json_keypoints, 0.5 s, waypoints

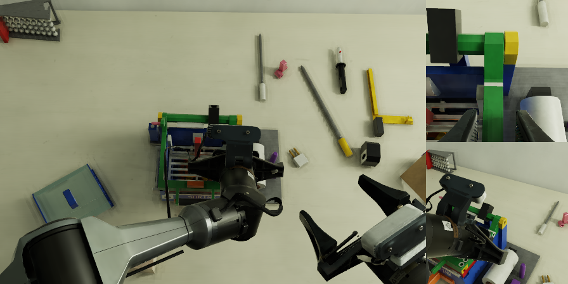R 181 -191 271, 81 49 -33, 52 -85 0, 99. L 327 -65 101, 72 -2 -69, -2 -100 1, 28. Camera 3 2 849, 42 -3 -91, 0 -100 4
{"right": {"points": [84.5, -249.8, 310.1, 150.2, -140.0, 270.7, 212.4, -241.2, 271.1]}, "left": {"points": [239.9, -62.0, 183.4, 326.2, -88.6, 100.8, 327.2, -40.7, 100.3]}}

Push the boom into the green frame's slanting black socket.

{"right": {"points": [191.0, -214.3, 332.2, 264.8, -125.6, 264.1, 307.4, -237.0, 269.7]}, "left": {"points": [216.8, 27.0, 275.5, 290.6, -11.2, 185.4, 297.3, 37.4, 183.8]}}
